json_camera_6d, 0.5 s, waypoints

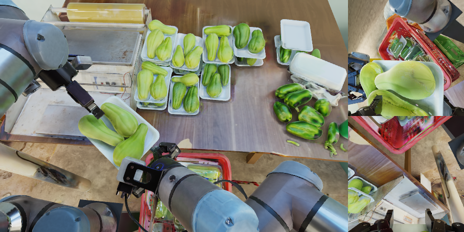R -82 109 500, -50 -11 86, -68 66 -31, 53. L -204 -1 525, 57 73 38, -48 -8 87, 87. Camera 752, -5 -44 -89
{"right": {"position": [-0.082, 0.109, 0.500], "rotation": [0.534, 0.741, 0.408, -0.681, 0.663, -0.312], "gripper": 0.053}, "left": {"position": [-0.204, -0.001, 0.525], "rotation": [-0.667, 0.680, -0.305, -0.481, -0.080, 0.873], "gripper": 0.087}}

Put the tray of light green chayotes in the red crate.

{"right": {"position": [-0.061, 0.143, 0.504], "rotation": [0.475, 0.792, 0.383, -0.764, 0.587, -0.268], "gripper": 0.052}, "left": {"position": [-0.171, 0.019, 0.533], "rotation": [-0.753, 0.605, -0.259, -0.420, -0.139, 0.897], "gripper": 0.087}}
